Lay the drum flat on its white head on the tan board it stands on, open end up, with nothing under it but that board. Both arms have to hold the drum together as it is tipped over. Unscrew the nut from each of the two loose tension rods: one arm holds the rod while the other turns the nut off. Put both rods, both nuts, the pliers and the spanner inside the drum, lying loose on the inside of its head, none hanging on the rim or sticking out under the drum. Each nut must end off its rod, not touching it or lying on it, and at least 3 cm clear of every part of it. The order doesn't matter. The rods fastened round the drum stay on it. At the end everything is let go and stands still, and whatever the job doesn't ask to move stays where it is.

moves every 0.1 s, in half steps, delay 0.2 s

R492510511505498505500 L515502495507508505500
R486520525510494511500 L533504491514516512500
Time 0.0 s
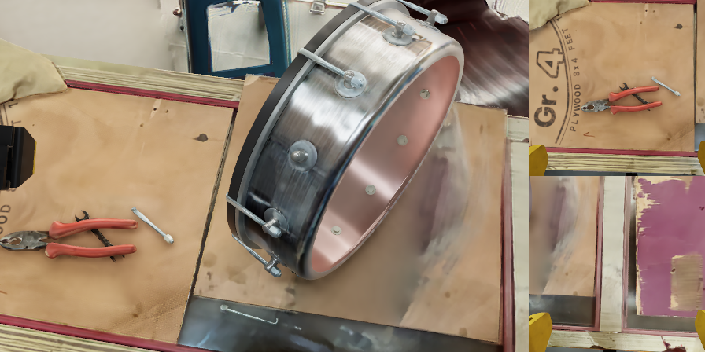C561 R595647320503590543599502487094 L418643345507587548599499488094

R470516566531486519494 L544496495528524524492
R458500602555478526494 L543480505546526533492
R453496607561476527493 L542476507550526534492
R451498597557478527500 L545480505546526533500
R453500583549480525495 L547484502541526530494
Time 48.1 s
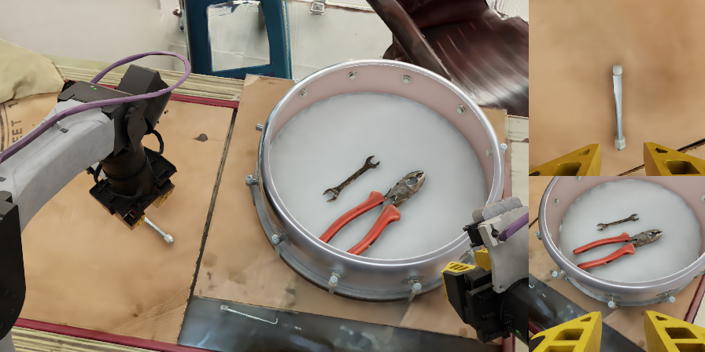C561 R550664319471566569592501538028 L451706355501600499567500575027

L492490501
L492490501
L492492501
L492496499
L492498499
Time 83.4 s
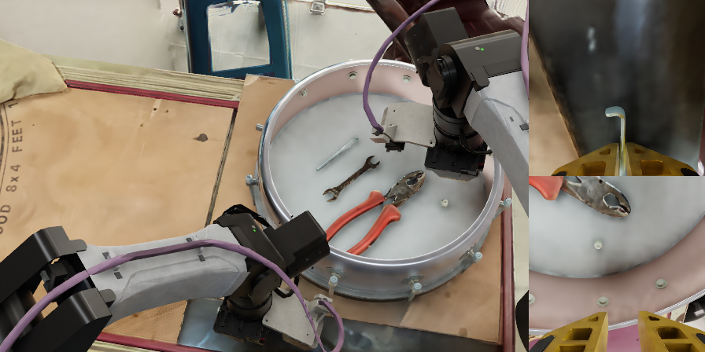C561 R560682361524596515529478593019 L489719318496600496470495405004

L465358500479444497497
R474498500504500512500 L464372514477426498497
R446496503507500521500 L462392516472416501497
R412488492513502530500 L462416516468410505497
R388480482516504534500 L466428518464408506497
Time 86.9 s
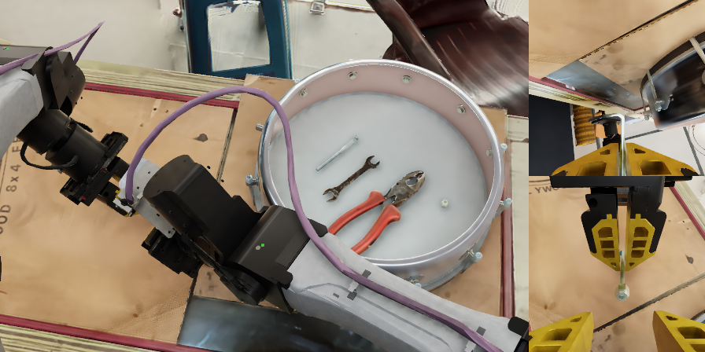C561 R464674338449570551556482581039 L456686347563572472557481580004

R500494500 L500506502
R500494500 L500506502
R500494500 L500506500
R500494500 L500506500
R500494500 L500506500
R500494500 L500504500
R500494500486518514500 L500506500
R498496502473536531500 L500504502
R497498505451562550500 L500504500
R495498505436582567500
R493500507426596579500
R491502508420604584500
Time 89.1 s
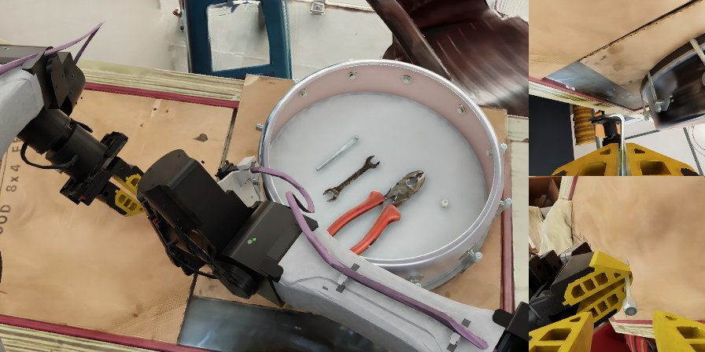C561 R462675342448567553533573440039 L456686347563572471557482580004

R493516505491508506500
R492514503494504503500
R496518503
R496518503
R496518503
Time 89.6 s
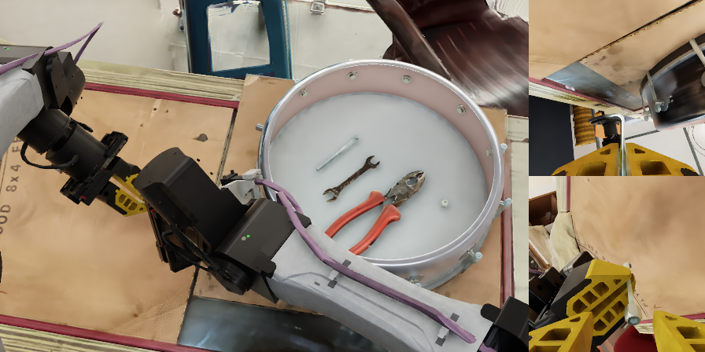C561 R461676343448567553519570431039 L456686348563572471557481580004

R496514503
R498506500
hold
R498494500
R500494500
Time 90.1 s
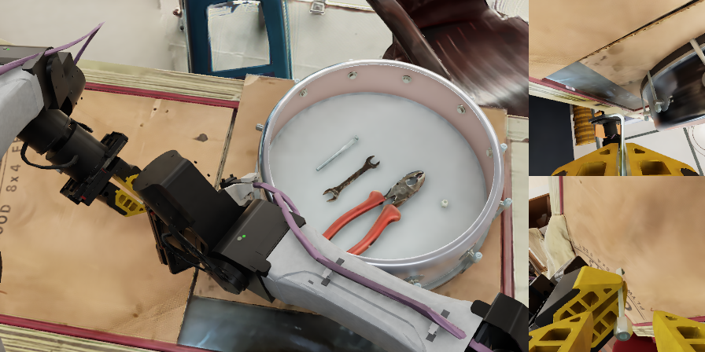C561 R461679343449568552520568430039 L456686347563572471557482580004

R500496500
hold
hold
R500500500500500500468
R502500500500500500468
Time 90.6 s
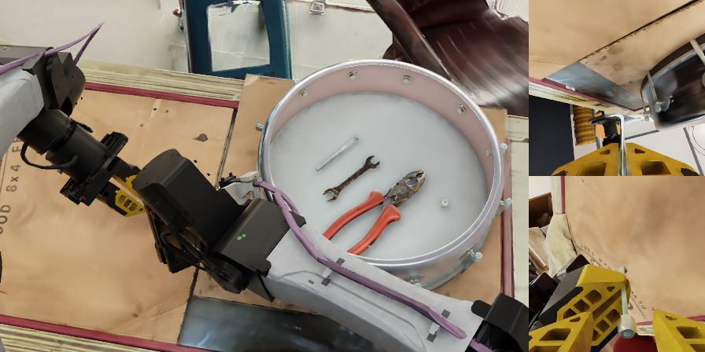C561 R461678343448568552520569430039 L456686347563572471557481580004

R502500500500500500483
R500496502
hold
hold
R500496502526468475500 L498500500
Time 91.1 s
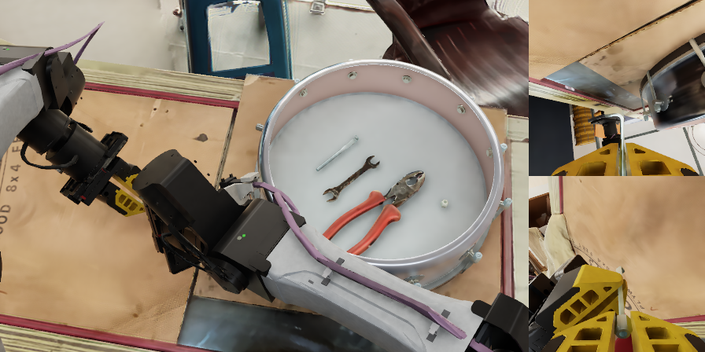C561 R461679343448568552520568430010 L456686348564572471557481580004

R500496502551436449500
R500496502572410430500 L496502503
R498496500582396418500 L494506503
R498496500587390413500 L493508505
R500496500589386411500 L491510508
R500496500590384408500 L489512510
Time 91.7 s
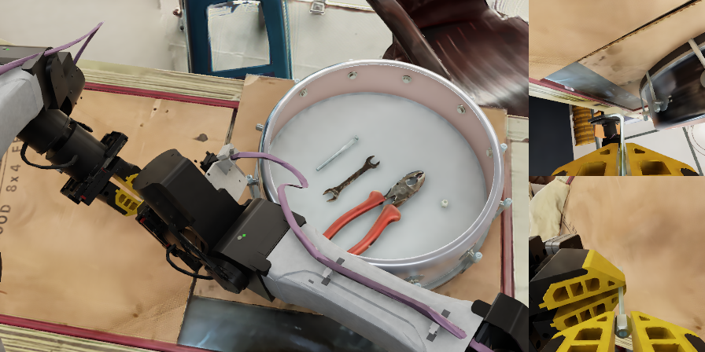C561 R461679343448568551563571468010 L456686348564572472557481580004

R500496500590384408500 L487516510
R500496500592384408500 L488516512
R498496500590384408500 L488518512
R498496500590384408500 L486518514
R498496500590384408500 L486518514
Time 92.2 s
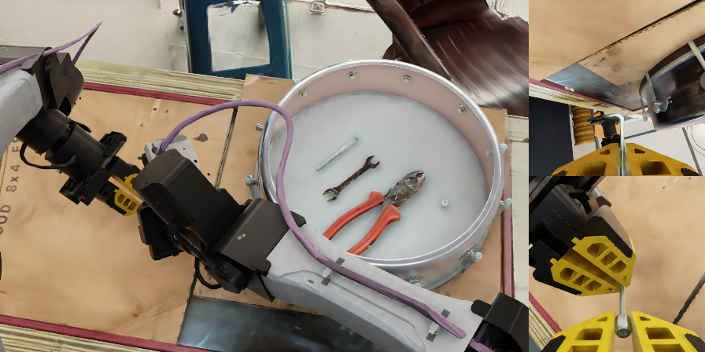C561 R460678343448569550582524551010 L455687348564571472557481580004

R498496500590384408500 L488516512
R498494500590384408500 L486516514
R498494500590384408500 L484518515
R498494500590384408500 L484518517
R498494500582396418500 L483520517
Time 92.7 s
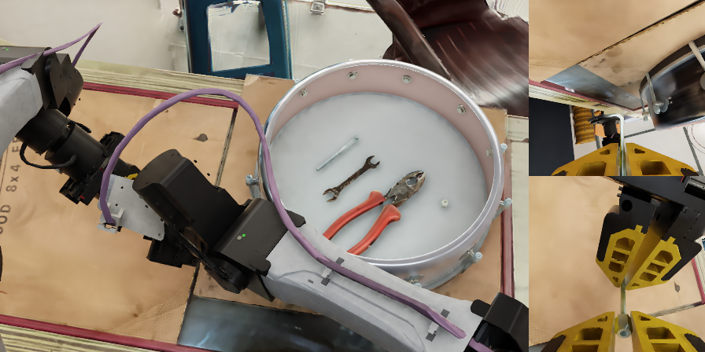C561 R460679343449570550522454586009 L455687348564571471557481580004

R498494500573408427500 L483520519
R498496498557426442500 L481522519
R500496498547442452500 L481522519
R500496498531462469500 L483522519503500506497
R500496498519478481500 L483520519505500505497
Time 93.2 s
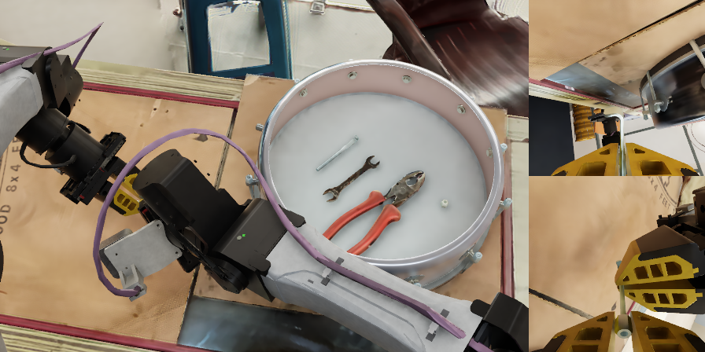C561 R460679343449570551452428550009 L455688348565570470557481580004

R500496500511488490500 L483520519505500505497
R500496500505494495500 L483520519503500506497
R500496498 L483520519505500505497
R500496498 L483520519505500505497
R502494498 L485518519507500505497
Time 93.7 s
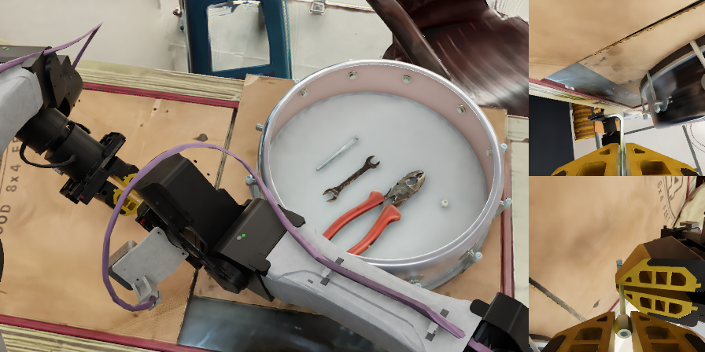C561 R460679343449569551439429536009 L455688348565569470557482580004

R501492496 L486514516507500505497
R503492495 L486512514507500505497
R504492497 L486512514507500505497
R504492497 L486512514507500505497
R504492497 L488512514505500505497
R504492497 L488512514505500505497
R504492497 L486512514507500505497
R504492497 L486512514507500507497
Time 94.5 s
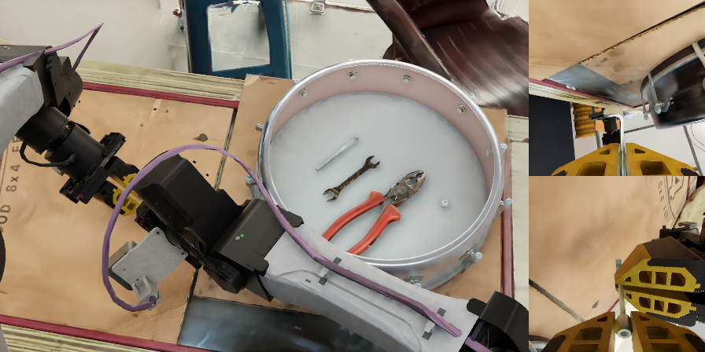C561 R460680343449569552439429535009 L455688348565569468557483580004

R502492498 L493506507
R500494500 L513488492
L522482486495500493497
L520482487495500493497
R496502499 L518482487493498493497
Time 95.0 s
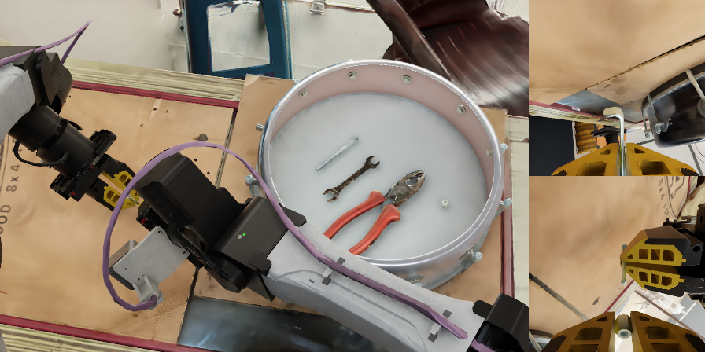C561 R461678343450570552438430535009 L450693353561575473558481579004

R496502499 L512484488493498493497
R496502501 L509486490495496495497
R498504502 L505488495
L502492498
L500494498
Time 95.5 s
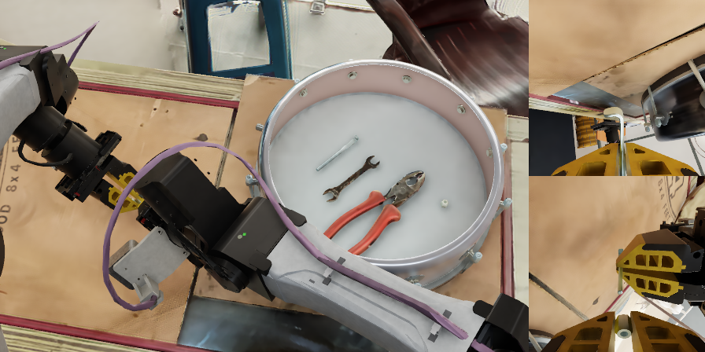C561 R461678343450570552438430535009 L452691351563572471558482580004

L500496498
R498504500 L500496498
R500504500
R500506500
R500506500
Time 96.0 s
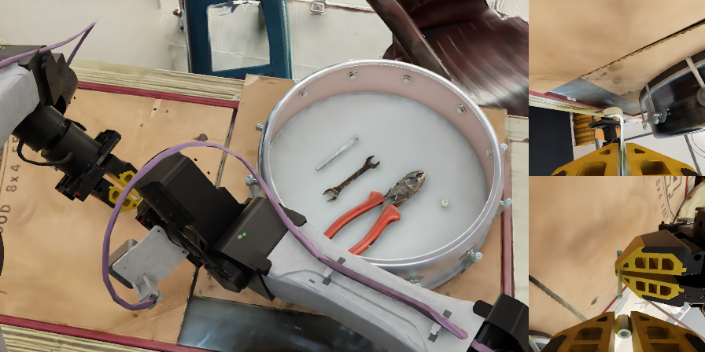C561 R461678343450569552439429535010 L452690351564572472557481580004

R500506498 L498504498
R500506498 L498504498
R500506500
R502506500
R500506500
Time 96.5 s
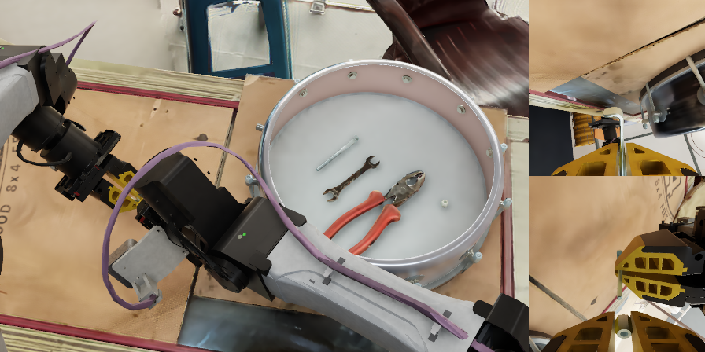C561 R461678343450569552439429535010 L452690351564572472557482580004

R500506498
R516502487495502493500
R532498474492502485500
R544464469492504487500
R549424468497506492500
R561402474500514500500 L499498508509508505497
R568398483502522502500 L497494517516514510497
R594438491492536499500 L514480526532528513497
R615480498483548495500 L535466531547540515497
